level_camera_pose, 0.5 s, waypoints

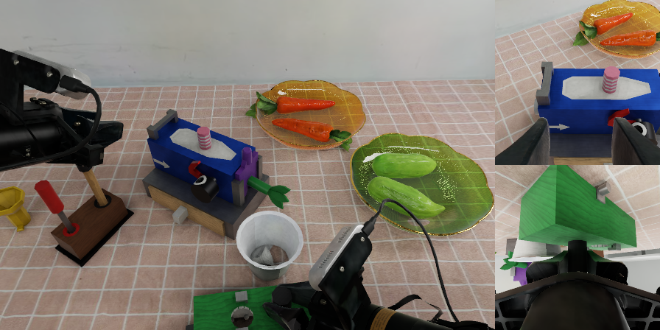R 29 448 195, -69 52 51, -61 -4 -79, 24. L -193 283 352, 44 48 76, 86 0 -51, 36. Camera 529, -2 71 70, 100 3 0
R507612299431552551439496421024 L452571338544548576586500449036

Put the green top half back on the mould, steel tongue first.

R507579296436562545439494421000
